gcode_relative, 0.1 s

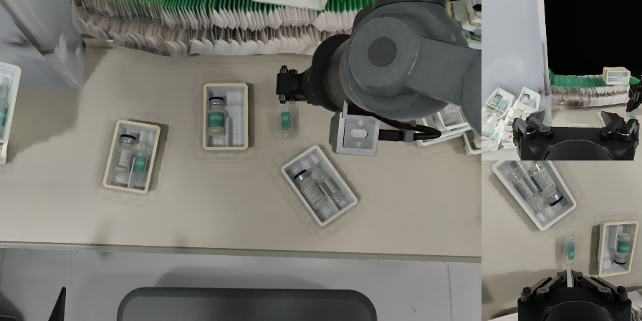R 546 -58 29, 26 23 -94, -2 97 23, 10. L 289 208 222, 94 -16 -30, -16 -99 0, 89. Camera 288 -3 714, 23 1 -97, 1 -100 -1

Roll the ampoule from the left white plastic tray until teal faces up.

T1 G91 G1 X-0.5 Y-1.3 Z-0.3 A3.8 B0.1 C0.1 S0.0
